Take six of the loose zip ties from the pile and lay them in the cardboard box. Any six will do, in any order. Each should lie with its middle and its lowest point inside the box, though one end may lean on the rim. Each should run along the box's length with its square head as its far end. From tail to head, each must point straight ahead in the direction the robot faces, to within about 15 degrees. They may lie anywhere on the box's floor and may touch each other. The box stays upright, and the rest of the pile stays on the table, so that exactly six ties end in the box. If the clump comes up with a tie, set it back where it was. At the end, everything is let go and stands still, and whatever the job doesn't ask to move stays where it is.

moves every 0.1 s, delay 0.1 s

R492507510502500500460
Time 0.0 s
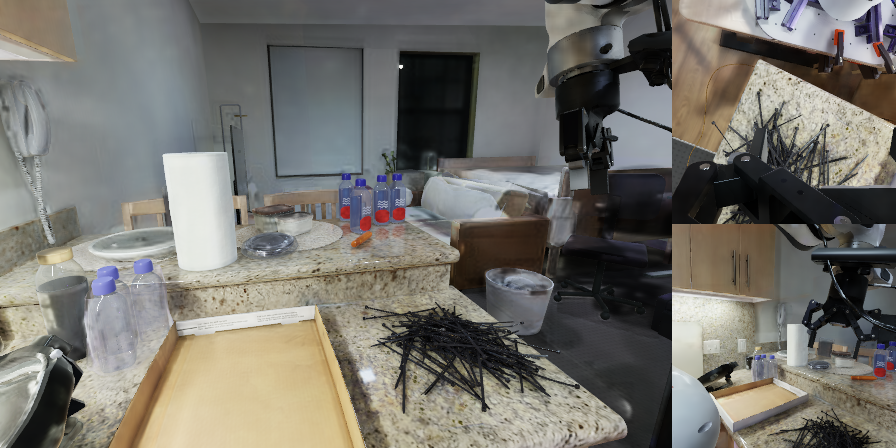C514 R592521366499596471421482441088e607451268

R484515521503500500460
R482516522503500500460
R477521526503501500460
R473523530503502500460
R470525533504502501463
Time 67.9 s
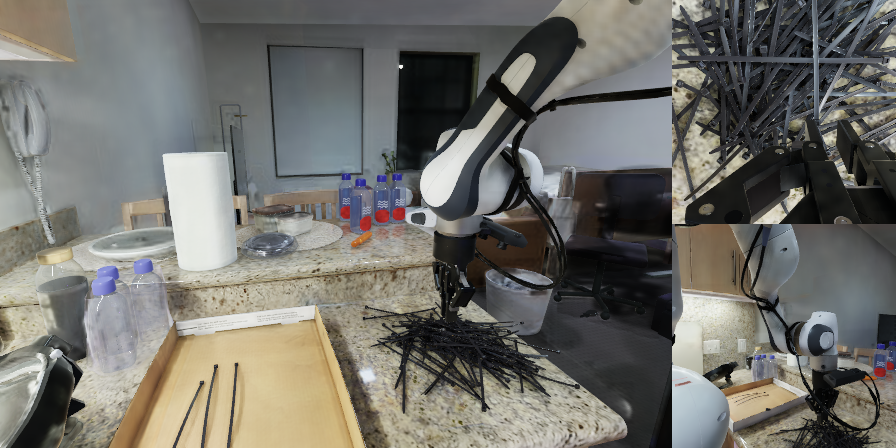C514 R555585395500600501509501400019e587449305

R499518503
R499518503
R498517503
R498516503499499500500
R498515502
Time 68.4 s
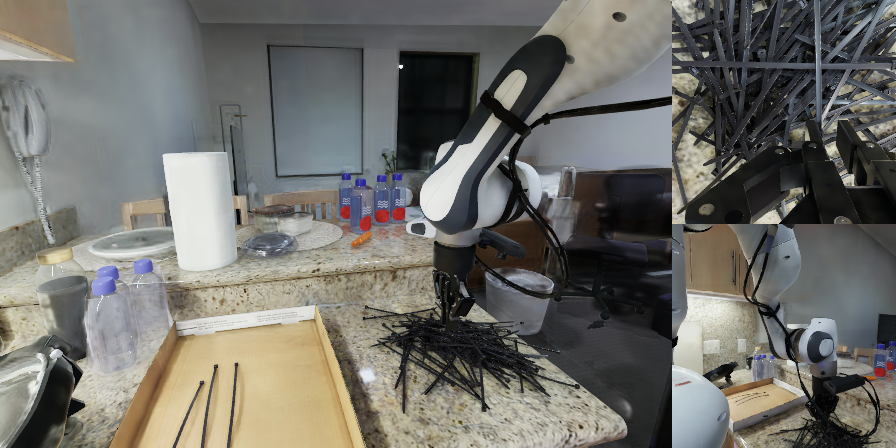C514 R555590395501600501509501400019e585450308

R497514502
R497513502
R497511502
R497508501
R496506501
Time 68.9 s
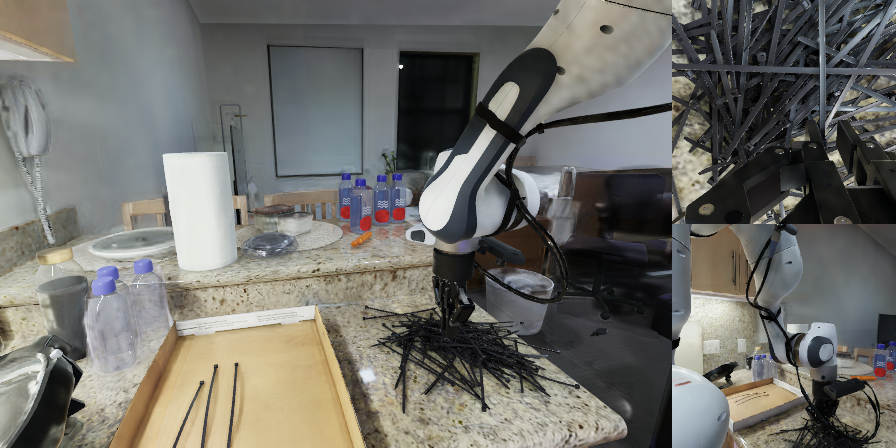C514 R555593395501600501510501400019e584450310

R496505501
R496505501
R496505501
R496504501
R497503502
R497501502
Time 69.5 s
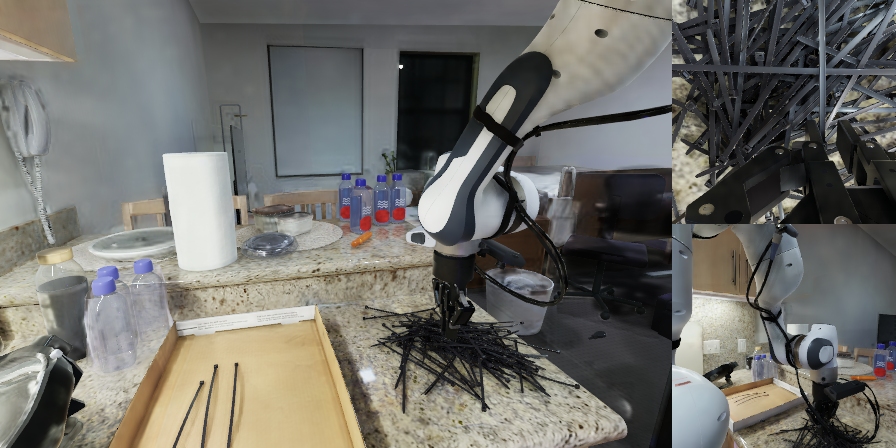C514 R555594395501600500509500400019e583450311

R497500502
R497499502
R498499502
hold
hold
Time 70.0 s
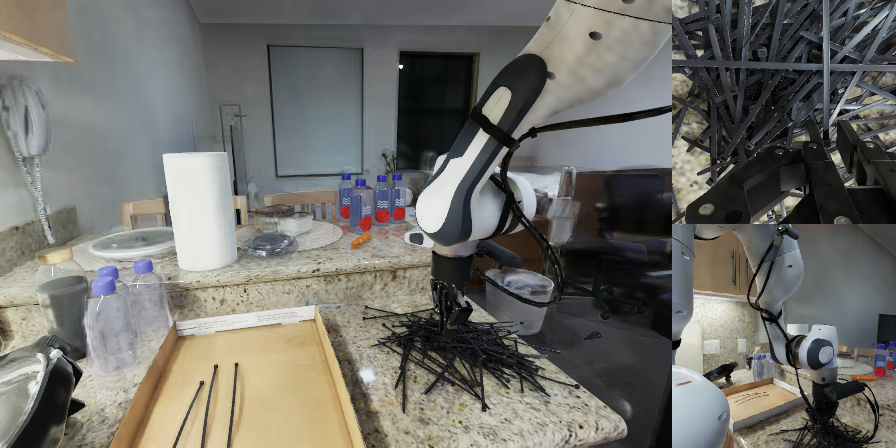C514 R554594396500600500510500400019e583451312

hold
hold
hold
R501500499499501500481
R501500499499501500481
R501500499499500500484
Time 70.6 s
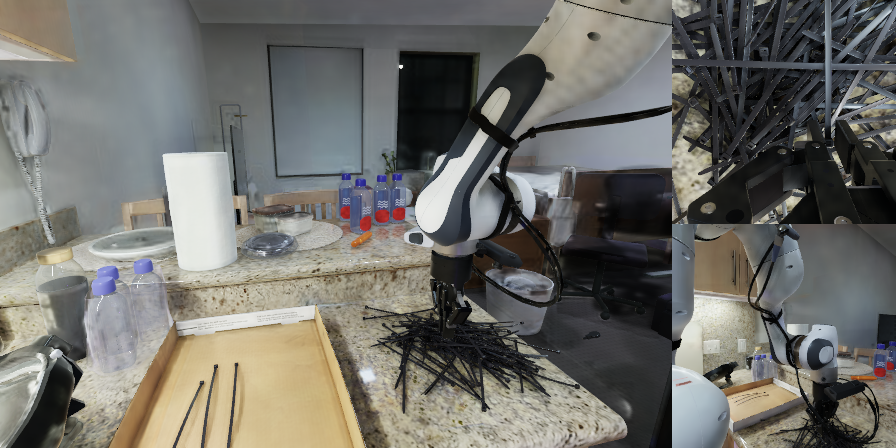C514 R554594396500600500509500400006e583451312

R501499499499500500493
R501499499499500500493
R501499499500500500493
hold
hold
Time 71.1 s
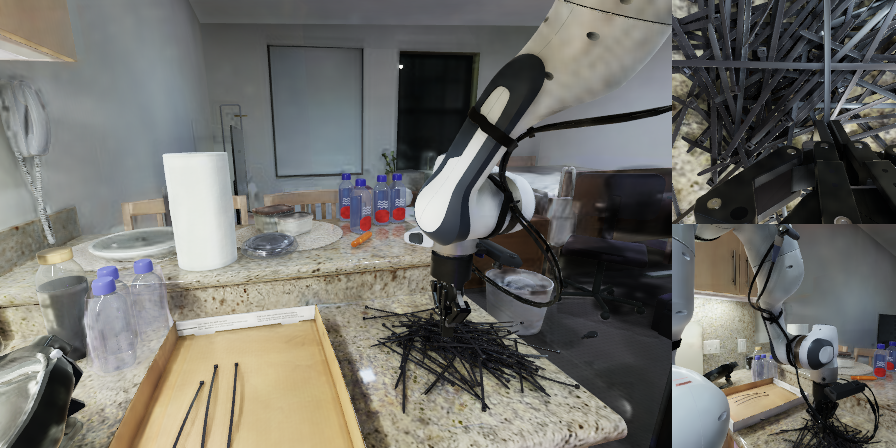C514 R554594396500600500509500400006e583451311

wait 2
R501493500
R501487500
R501474500
R501462500
R502455499
R503454499
R505466498
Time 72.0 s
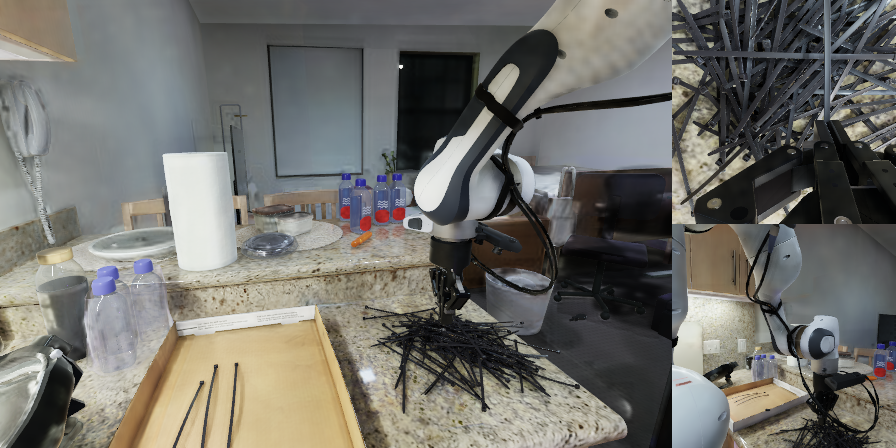C514 R553584396499600499510499400006e586449307

R505480498
R506491498
R506498499
R506500499
R505500499
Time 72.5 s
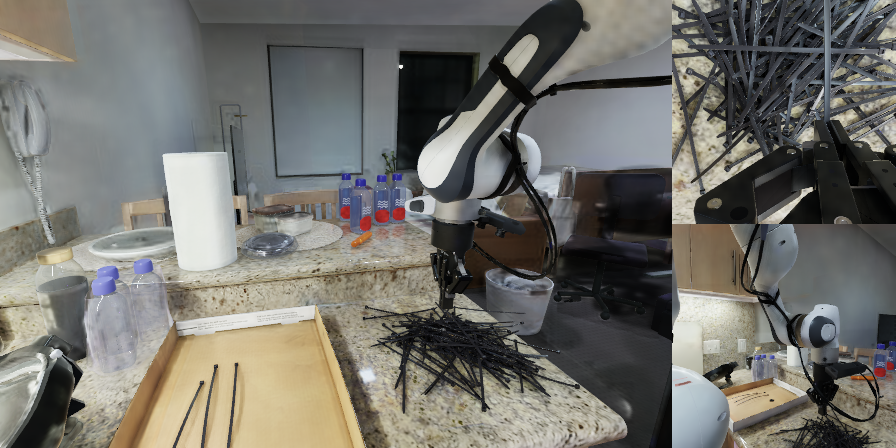C514 R553579396499600499510500401006e589448302

R504500499
R503500498
R502500498
R501500498
hold
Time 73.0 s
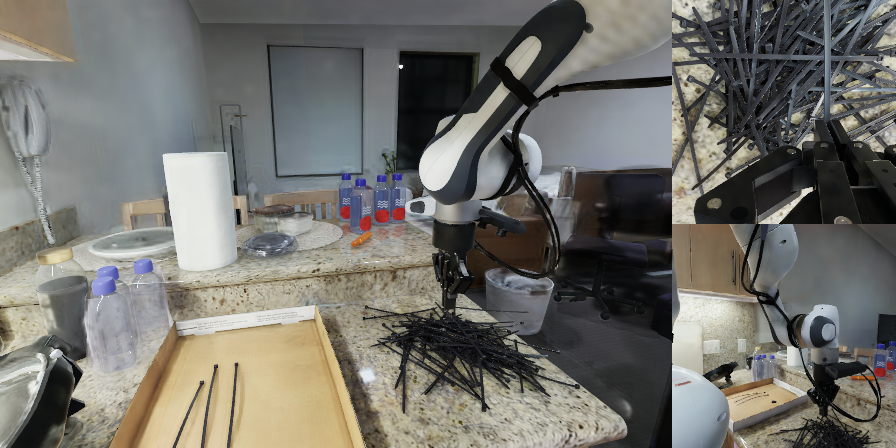C514 R555579396500600500509500400006e589448302

hold
hold
hold
hold
hold
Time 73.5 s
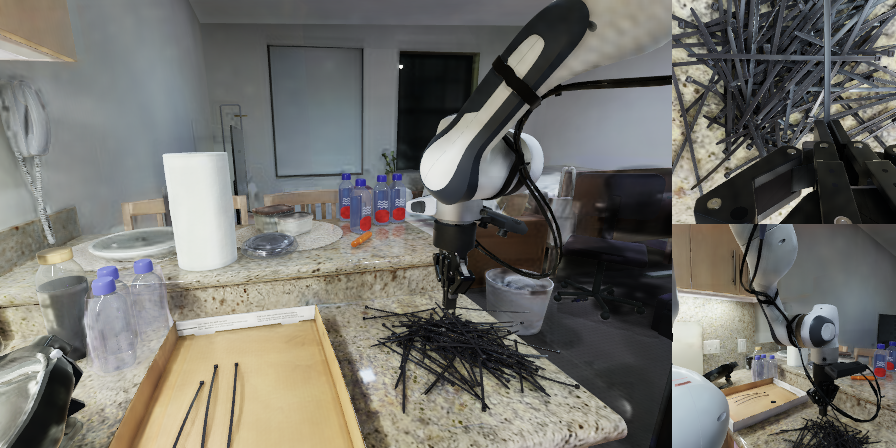C514 R555579395500600500509500400006e589448301

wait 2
R485500500500507499493
R470500499500515498493
R467500498500515498493
R458500499499515498493
R454502500499515497493
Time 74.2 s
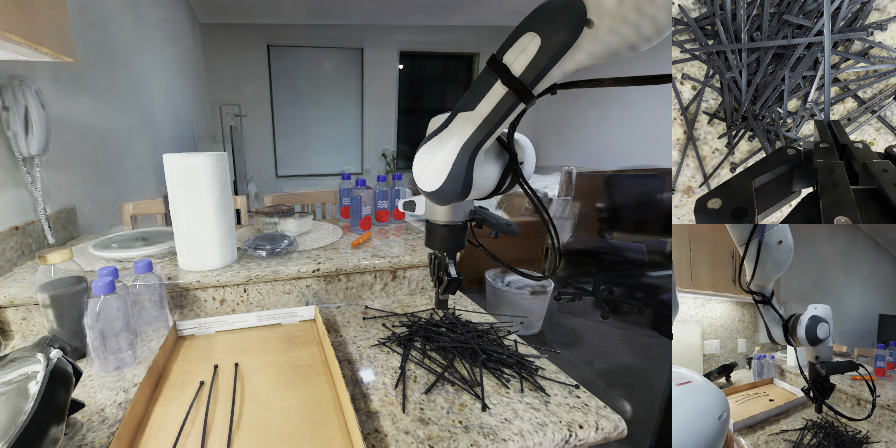C514 R548578394501600501495501400006e587448302

R450503502498516497493
R458504503498513497493
R457505503498513497493
R455505503497514497493
R450505502497516497493
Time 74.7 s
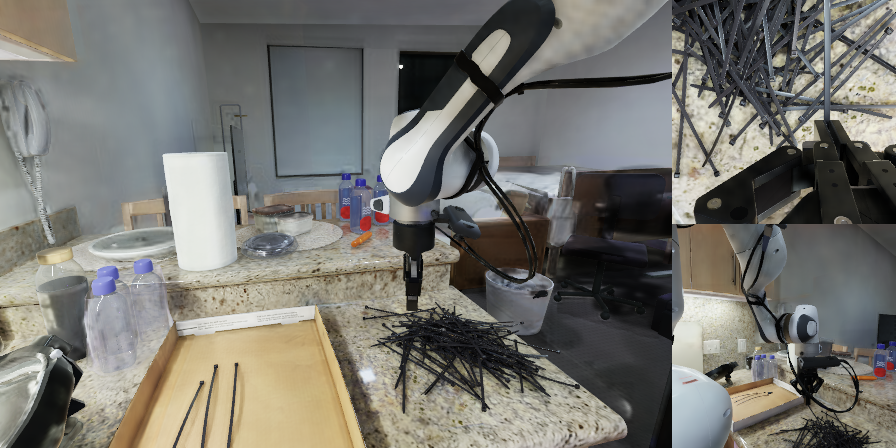C514 R533578393502600501477501403006e583449305

R457505502497513497493
R455505502497513497493
R453506501497514497493
R448505501497516497493
R455506501497513497493
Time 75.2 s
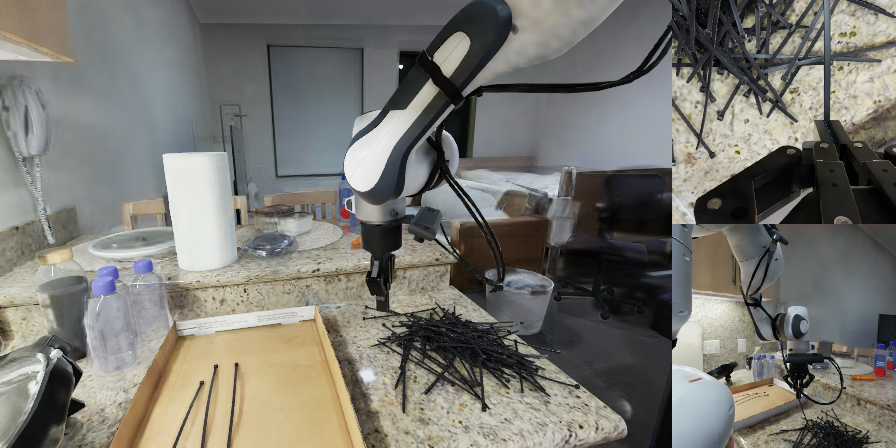C514 R518577392504600499459501409006e577451309

R453506500497513497493
R452507500497514497493
R447507500497516497493
R454507500497513497493
R452508499496513497493
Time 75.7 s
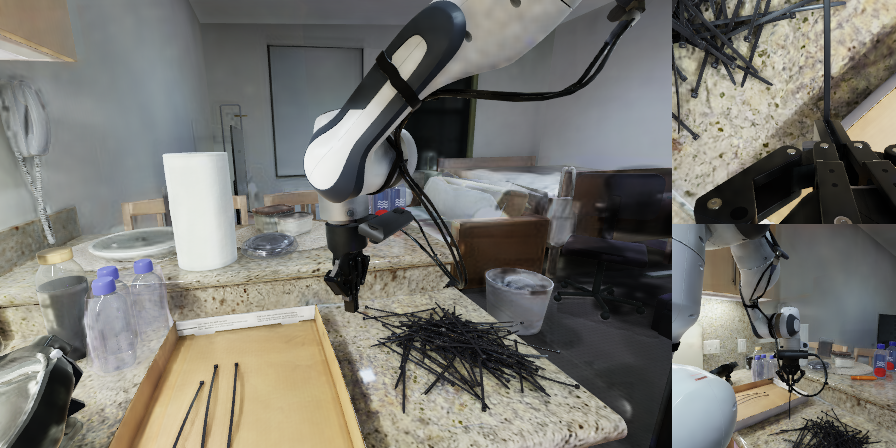C514 R503577391506600498444501417006e570454314

R450508499496514497493
R446507498496516498493
R453508498496513498493
R451508496495514498493
R448509495495515498493
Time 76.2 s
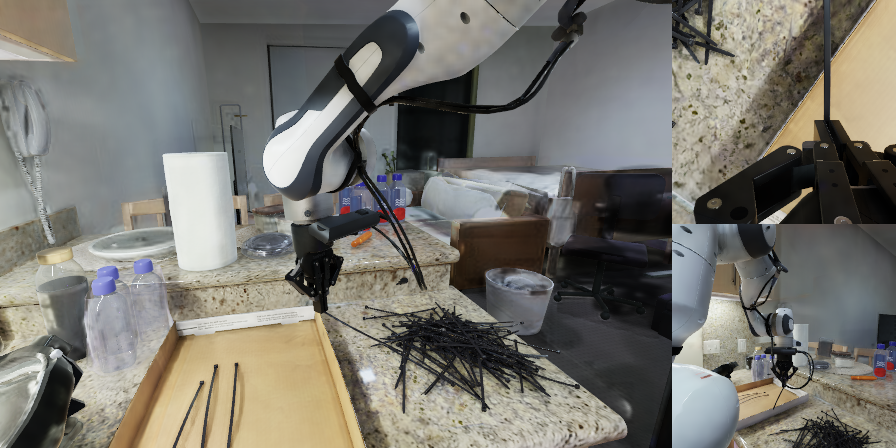C514 R489577391508600496431502428006e562459319

R443508495494517499493
R450509495495513499493
R449513494494514499493
R448517494494515499493
R444520493494517499493
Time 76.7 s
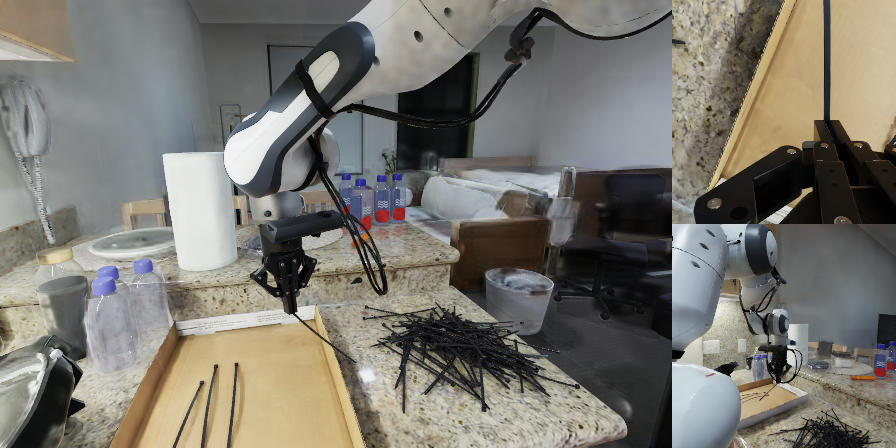C514 R475577390507599493418502442006e554465323

R452519494495513499493
R457529493494514499493
R462538494494515499493
R465543494494516499493
R471538495495513499493
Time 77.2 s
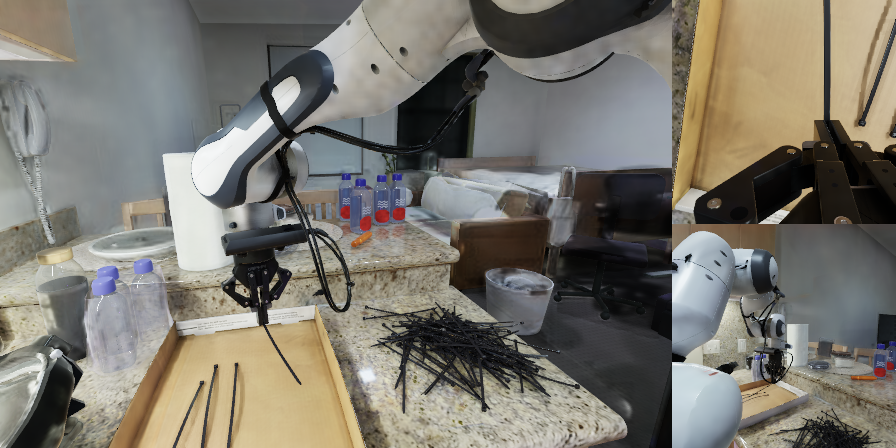C514 R462585390506599489409501458006e546473327

R477536495495513500493
R481532495495513500493
R484529496496513501493
R486527497496512501493
R487525497497510501493
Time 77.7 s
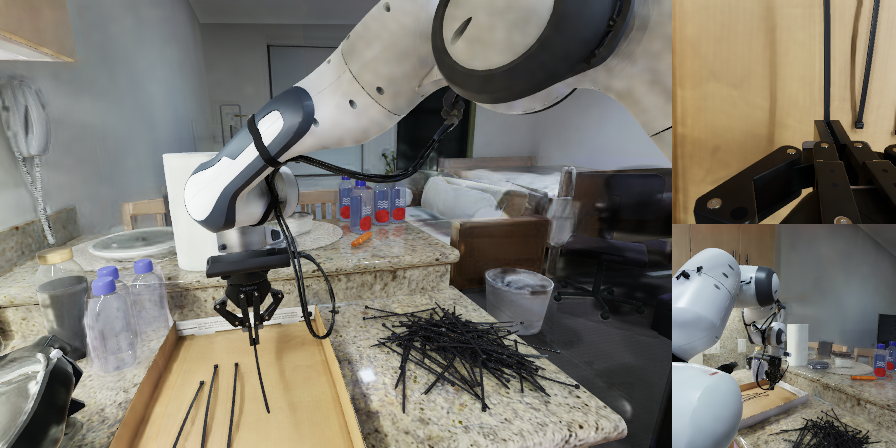C514 R459594389506599485404502473006e542480330

R488521497497507501493
R488520497498505501493
R488519497498503501493
R488520496498502501493
R488520496
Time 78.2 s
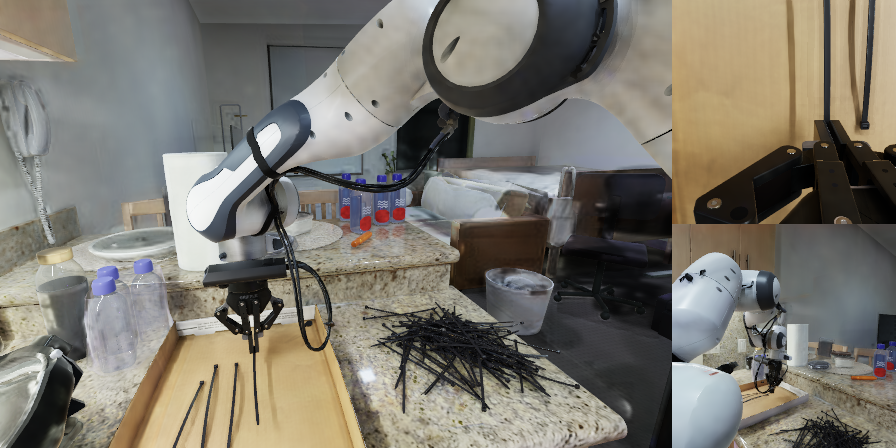C514 R459597389505599484402502478006e541482332

R489519496
R489516496
R489513496
R489511496
R489510496
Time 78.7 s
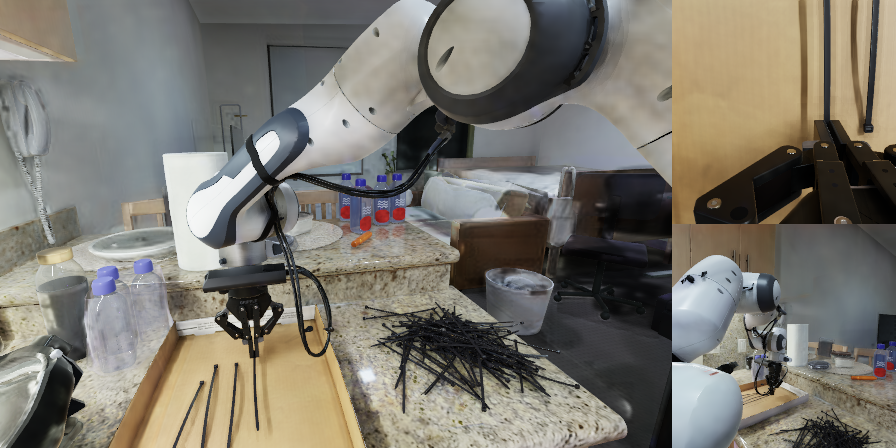C514 R458599389505599484402502479006e540483332

R491510497
R494508498
R497505500
hold
R500498501
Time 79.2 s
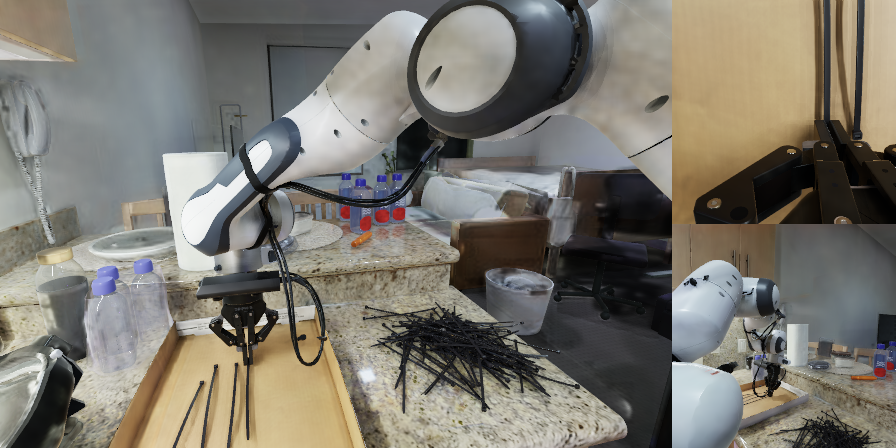C514 R456603388504598483402501480006e538485332

R501497500
R501498499
R502498498
R502499498
R502499498
R502499498
R502499498
R502499498
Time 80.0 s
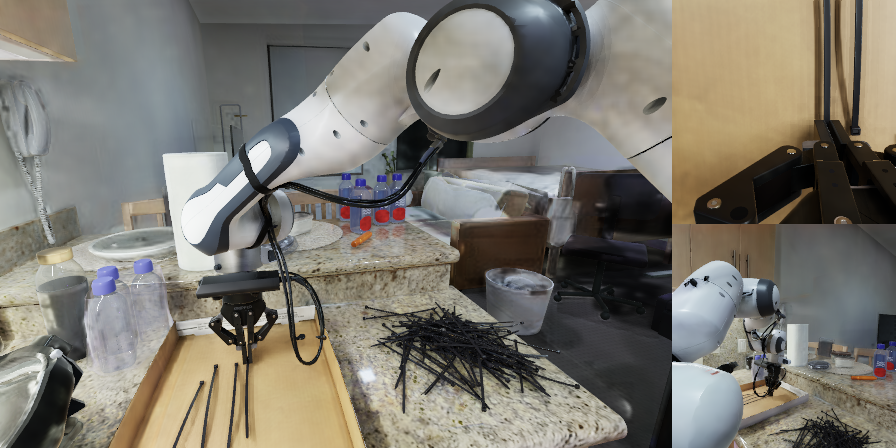C514 R455602389504598483402500479006e538486332

R502499498
R502499498
R502499498
R502499498
R502499498
R503499498
R502499498
R502498499
R501498499
R501499499500500500514
R501500500500500501507
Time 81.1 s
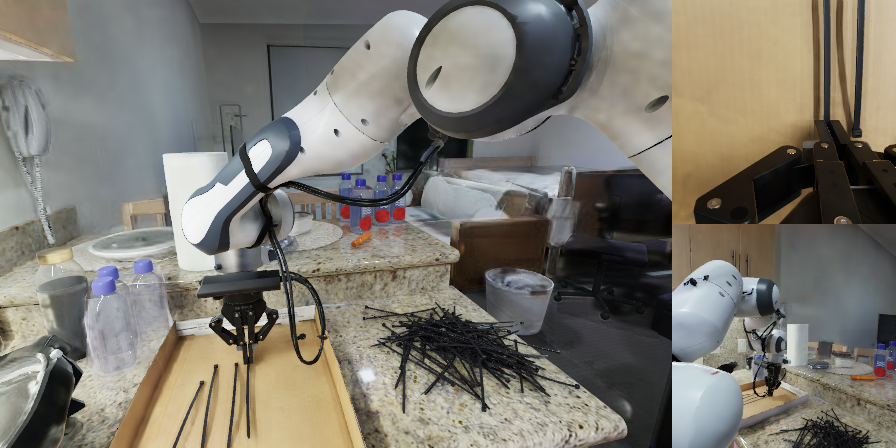C514 R456602388504598483402501479006e538485332

R500500500500500501506
hold
hold
R499501502
R498501501
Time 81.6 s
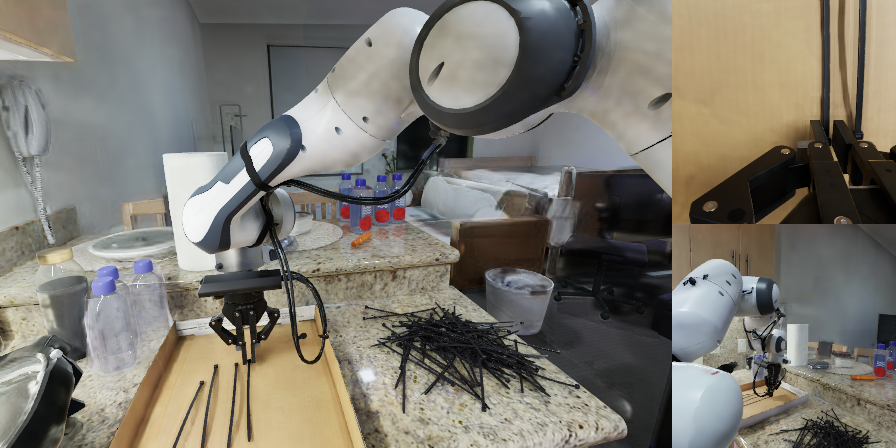C514 R457602388504598482402500479012e538485332

R498501501
R498501501
R498501501
hold
hold
R500486500
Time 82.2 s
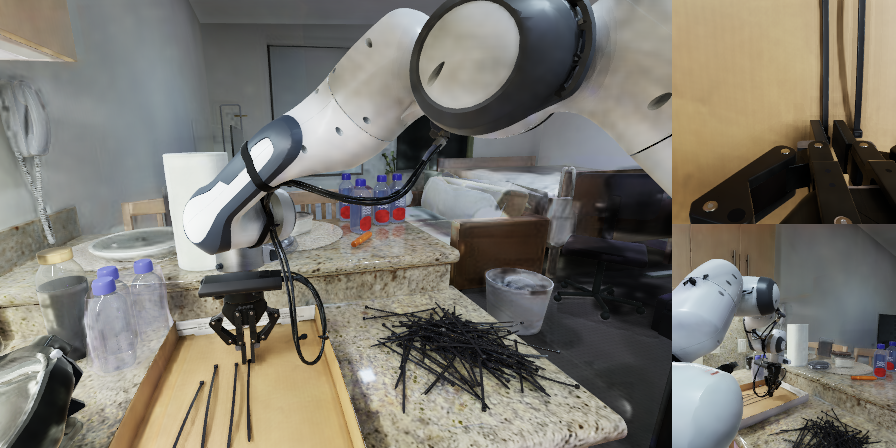C514 R456602388503598483402500479012e539483332

R500472500
R510453504501501500500
R522438506
R537448509501502498500
R548462511501502498500
R555479512501502497500
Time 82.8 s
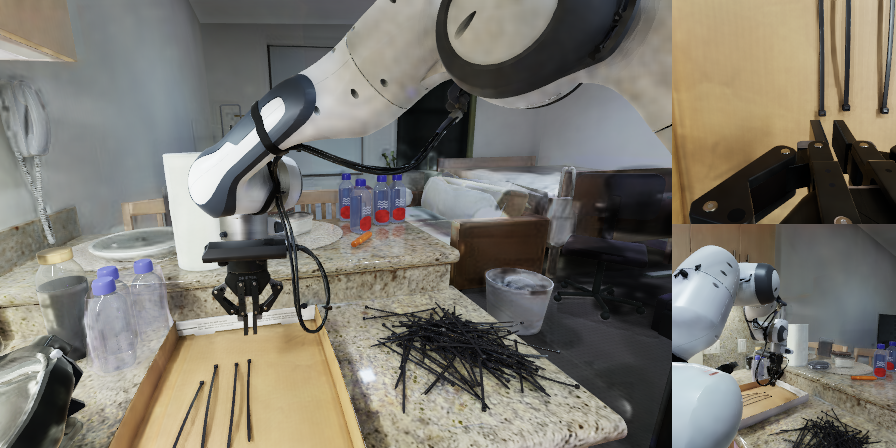C514 R460585392500599485402497481012e545476330

R545492508501501497500
R543498509501501498500
R542500511502501499500
R546501514503501499500
R538499512503501499500
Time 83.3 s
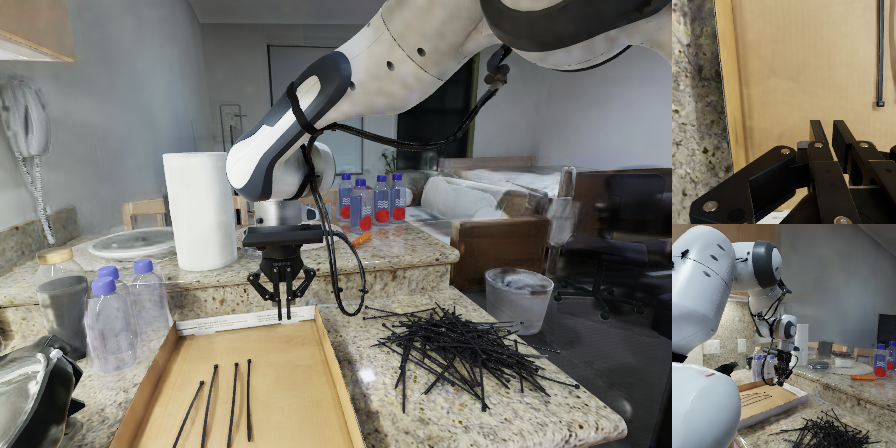C514 R477583396501599485401499483012e552469328

R539498513503501499500
R540497514503501499500
R545498516503501499500
R537498514503501499500
R539498514503501499500
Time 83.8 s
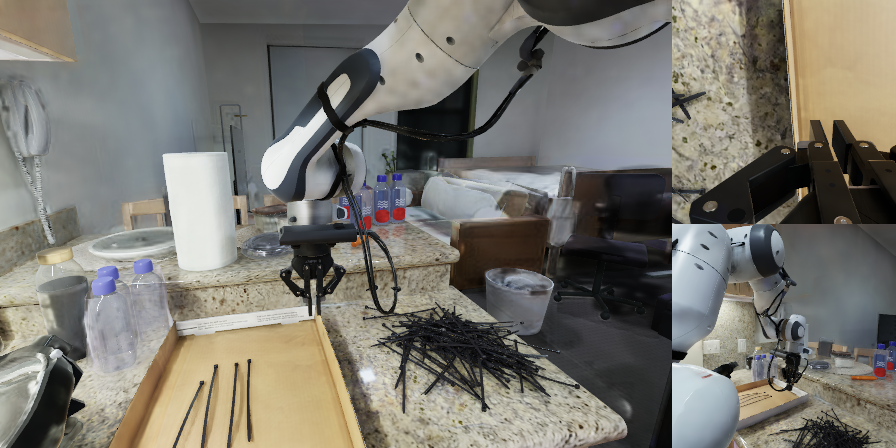C514 R491584401501599487401499485012e558464326

R540498515503501499500
R544498517504501499500
R536497514503501499500
R538497515503500499500
R540497516504500499500
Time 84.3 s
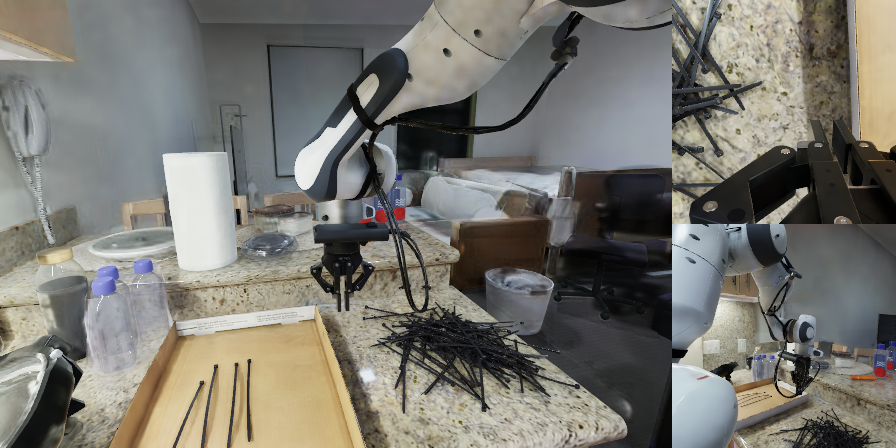C514 R505584405500599488401499488012e564461325

R544497518504501499500
R537497515503500499500
R538497516503500498500
R539497517504500498500
R543497519504501498500
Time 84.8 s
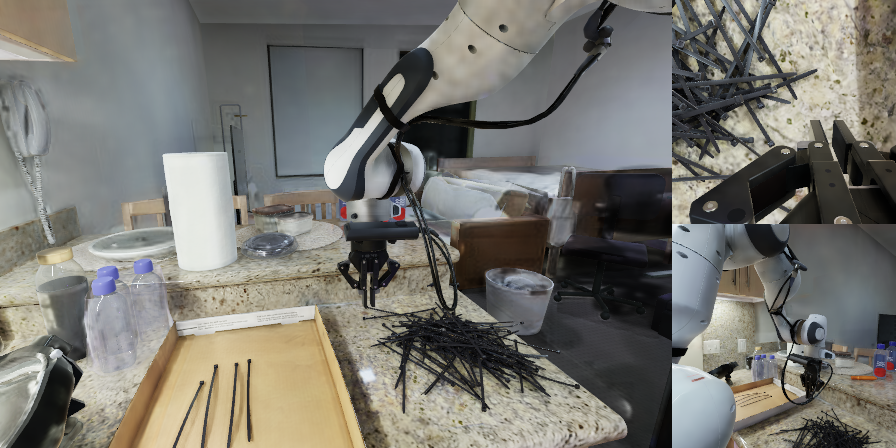C514 R519584410499600490401498490012e568459325

R536497516503500498500
R538497517503500498500
R540496519503500498500
R544497521504500498500
R536497518503500498500
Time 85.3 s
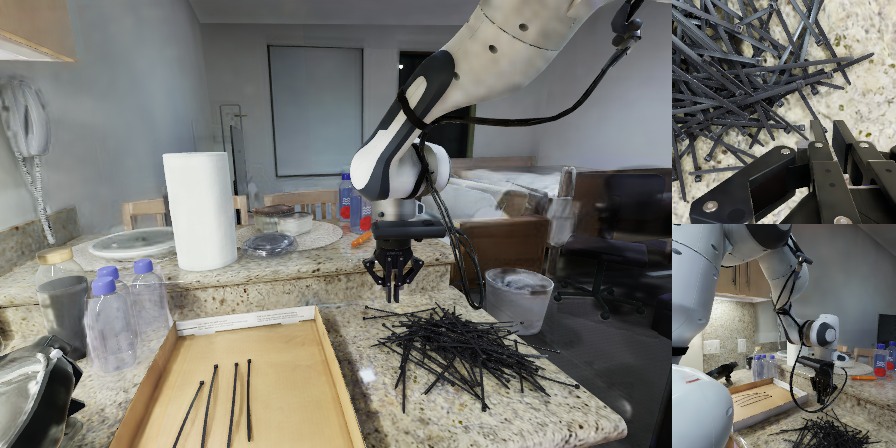C514 R533585415499600492400498492012e572458324

R538497518503500498500
R539497518503500498500
R543497520504500498500
R536497517503500498500
R536499517503500498500
